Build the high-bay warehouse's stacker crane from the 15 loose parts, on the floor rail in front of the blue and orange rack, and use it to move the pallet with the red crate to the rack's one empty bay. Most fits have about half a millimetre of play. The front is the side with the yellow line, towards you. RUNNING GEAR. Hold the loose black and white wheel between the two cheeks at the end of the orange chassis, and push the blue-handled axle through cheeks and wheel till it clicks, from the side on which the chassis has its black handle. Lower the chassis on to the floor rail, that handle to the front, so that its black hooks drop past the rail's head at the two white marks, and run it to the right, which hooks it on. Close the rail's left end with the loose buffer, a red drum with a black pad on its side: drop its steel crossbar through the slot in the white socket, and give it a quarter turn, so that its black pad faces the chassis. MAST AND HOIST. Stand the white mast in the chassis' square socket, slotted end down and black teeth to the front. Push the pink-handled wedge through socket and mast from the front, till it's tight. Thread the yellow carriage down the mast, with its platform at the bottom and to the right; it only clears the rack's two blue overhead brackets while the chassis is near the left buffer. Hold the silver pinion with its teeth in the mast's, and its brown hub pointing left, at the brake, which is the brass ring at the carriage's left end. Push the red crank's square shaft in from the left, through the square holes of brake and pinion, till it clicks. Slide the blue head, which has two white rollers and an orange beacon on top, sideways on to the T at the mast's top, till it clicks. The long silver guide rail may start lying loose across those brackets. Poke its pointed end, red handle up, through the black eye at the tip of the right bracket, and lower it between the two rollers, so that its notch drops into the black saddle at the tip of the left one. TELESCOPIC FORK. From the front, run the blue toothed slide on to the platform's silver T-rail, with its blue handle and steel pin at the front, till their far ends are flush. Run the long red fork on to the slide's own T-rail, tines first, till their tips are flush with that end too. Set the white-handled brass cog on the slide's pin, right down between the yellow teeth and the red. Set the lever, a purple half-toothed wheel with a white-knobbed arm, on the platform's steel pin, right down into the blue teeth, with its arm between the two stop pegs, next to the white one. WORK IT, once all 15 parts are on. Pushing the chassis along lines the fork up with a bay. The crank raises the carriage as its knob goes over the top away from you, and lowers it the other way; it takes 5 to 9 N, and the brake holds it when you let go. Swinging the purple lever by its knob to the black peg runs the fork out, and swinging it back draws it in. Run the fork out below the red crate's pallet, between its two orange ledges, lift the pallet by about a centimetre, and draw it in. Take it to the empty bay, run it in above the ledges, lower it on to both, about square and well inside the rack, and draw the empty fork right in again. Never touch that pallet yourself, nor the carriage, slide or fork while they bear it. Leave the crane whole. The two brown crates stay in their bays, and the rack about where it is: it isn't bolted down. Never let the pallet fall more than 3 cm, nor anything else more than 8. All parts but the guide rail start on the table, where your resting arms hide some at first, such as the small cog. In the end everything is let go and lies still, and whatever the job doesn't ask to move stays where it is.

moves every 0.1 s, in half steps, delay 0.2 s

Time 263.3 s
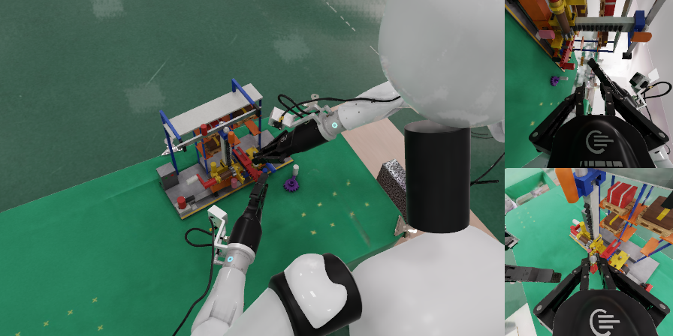C555 R499759438427568506519512598015e618658414 L507754417526516595500401517035e478702278

R466512498508490491490 L466510498502502523500
R483530503506494491490 L456514496504504533500
R488530500505496493490 L446514496504504535500
R493524493 L456510496503504529500
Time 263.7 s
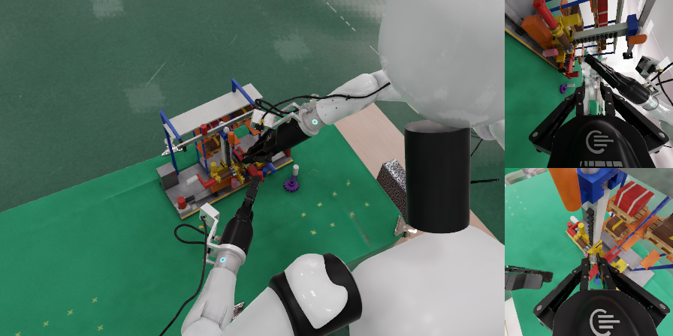C555 R491762440433574506512503599015e604656415 L500756417525519595519403514035e476701278

R504522499 L468508498504504523500
R504514501 L480506498502502513500
R502508498 L484506499500502510500
L486504499502502513500
